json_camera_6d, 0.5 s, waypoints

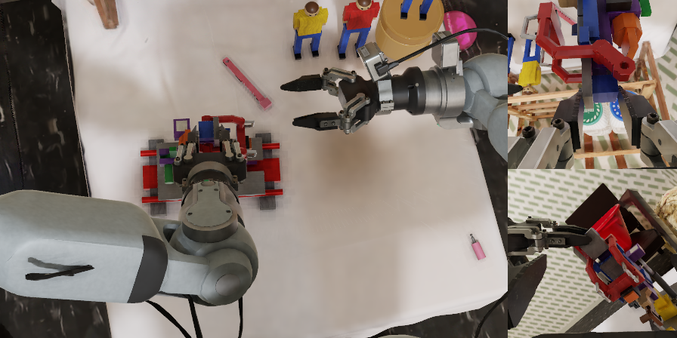R 46 -90 1150, -99 11 -8, -13 -55 83, 100. L -61 -53 1126, -6 -53 85, -100 6 -3, 28. Camera 1359, 0 -24 -97
{"right": {"position": [0.046, -0.090, 1.150], "rotation": [-0.048, -0.828, -0.558, -0.130, -0.549, 0.826], "gripper": 0.100}, "left": {"position": [-0.061, -0.053, 1.126], "rotation": [0.033, 0.848, 0.529, -0.998, 0.057, -0.031], "gripper": 0.028}}

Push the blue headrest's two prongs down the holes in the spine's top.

{"right": {"position": [0.046, -0.090, 1.150], "rotation": [-0.048, -0.828, -0.559, -0.128, -0.550, 0.826], "gripper": 0.100}, "left": {"position": [-0.061, -0.051, 1.133], "rotation": [0.033, 0.851, 0.524, -0.998, 0.057, -0.029], "gripper": 0.000}}
